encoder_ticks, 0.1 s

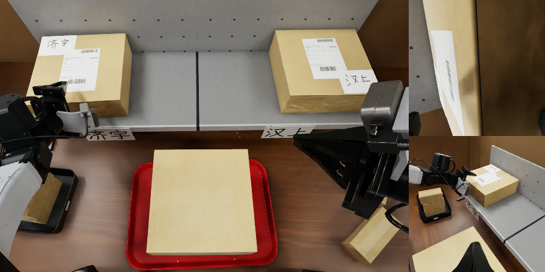R joints -6 64 106 -78 -59 -34, 191 -122 498, 49 81 -31, 86 -52 0, 0. L joints 21 84 52 6 18 99, 434 346 228, 91 -2 -42, -42 0 -91, 93. Camera 51 0 784, 46 -1 -89, 1 -100 1
1976,2775,3249,1164,1382,1665,0,2285,3006,2638,2114,2258,3176,93

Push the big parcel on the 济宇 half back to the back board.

1976,2775,3249,1164,1382,1665,0,2276,3041,2679,2120,2258,3178,93
